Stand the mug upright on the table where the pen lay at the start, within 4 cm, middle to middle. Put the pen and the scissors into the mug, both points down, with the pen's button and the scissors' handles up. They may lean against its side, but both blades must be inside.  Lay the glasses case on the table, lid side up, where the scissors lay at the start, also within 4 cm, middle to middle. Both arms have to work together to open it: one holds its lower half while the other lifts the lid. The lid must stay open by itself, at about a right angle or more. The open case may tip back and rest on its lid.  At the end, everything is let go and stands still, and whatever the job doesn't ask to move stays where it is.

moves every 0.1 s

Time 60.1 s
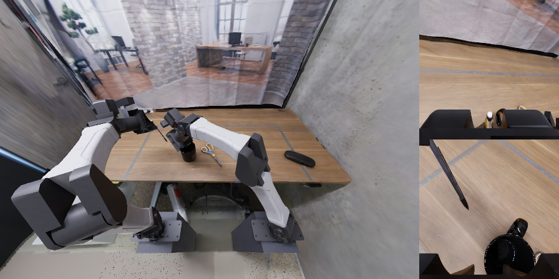C546 R463622350458583536570505571043 L427598364536544582591466478008

R549483499495503496500 L565501505504497500493
R566498505493506493500 L562503505505497500493
R579519509490509490500 L545512506506496500493
R581532511489510489500 L531519507506495499493
R573546508488510489500 L516530506505495499493
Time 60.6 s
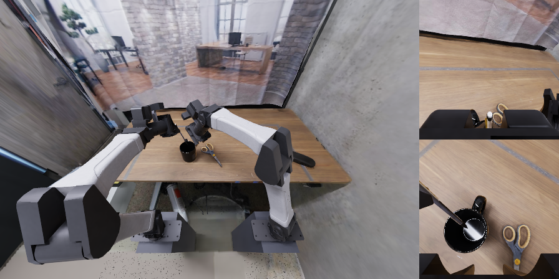C546 R490621354468589534580506559043 L453605364541544580590466473008

R564553505487509489500 L505536504504494500493
R548553502488507491500 L502535503504496500493
R535549501490505492500 L501534503504497500493
R518538501494502495500 L502528504504498500493
R508531501496499496500 L501525504503499500493
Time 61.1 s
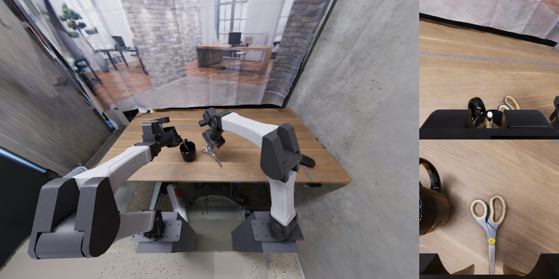C546 R507634354481595525587505549043 L454622362537546581591466477008

R502525501497498497500 L501517504503499500493
R501523500497498497500 L500512503
R501522499497498497500 L500506503
R501522499497498497500 L501503502
R501522499497498497500 L501503502
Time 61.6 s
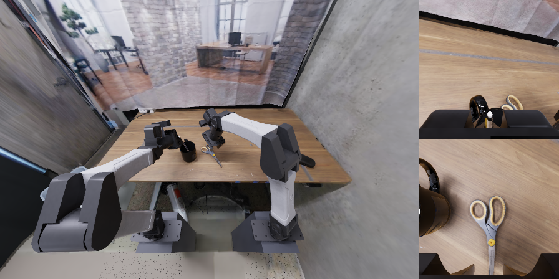C546 R507634355480595525587505549043 L454625363537544582591466477008

R501522498496498497500 L501503501
R502520498497498497500 L501504500
R501512498498499498500 L501505500
R500503499 L500505500
R498497502 L500503500
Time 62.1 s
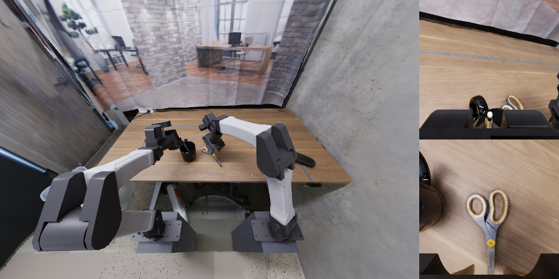C546 R508640354483596521587504550043 L454626363537544582591466477008

R499496502
R499496502
R499496501
R499497501
R500497501
R500497501
R499497501
R499497501
R499497501 L500500499499500500529
